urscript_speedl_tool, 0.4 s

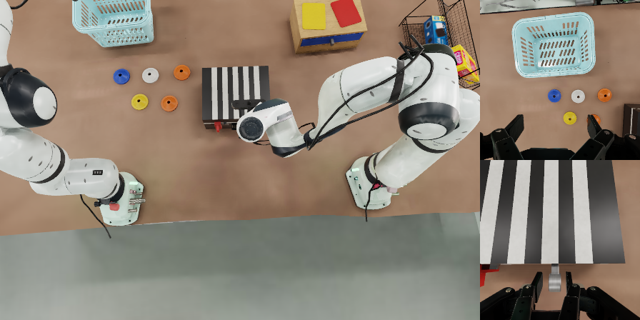R 25 1109 367, -1 94 33, 100 -1 3, 36. L -507 742 719, -3 100 4, 100 3 5, 89. Camera 1217, -1 98 20, 100 1 0

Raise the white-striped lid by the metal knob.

speedl(in_tool([0.001, 0.000, 0.001, 0.00, 0.00, 0.00]), a=5) # right
rq_move(154) # right
speedl(in_tool([0.000, 0.000, 0.000, 0.00, 0.00, 0.00]), a=5) # left
rq_move(0) # left
